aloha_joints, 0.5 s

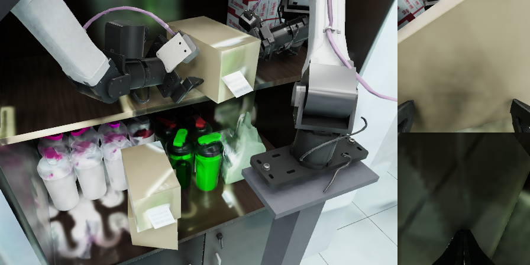R joints -32 146 101 -92 -62 -88, 370 -366 497, 18 93 -32, 55 -37 -75, 0. L joints -54 144 82 49 14 33, 339 -226 498, 35 -91 -21, -84 -21 -49, 85. Camera -287 29 830, 72 -33 -61, -40 -92 3
[-0.939, 2.514, 1.433, 0.860, 0.252, 0.579, 0.95, -0.557, 2.542, 1.757, -1.604, -1.089, -1.531, 0.00]

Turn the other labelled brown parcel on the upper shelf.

[-0.941, 2.514, 1.433, 0.859, 0.252, 0.585, 0.94, -0.568, 2.532, 1.757, -1.607, -1.100, -1.540, 0.00]
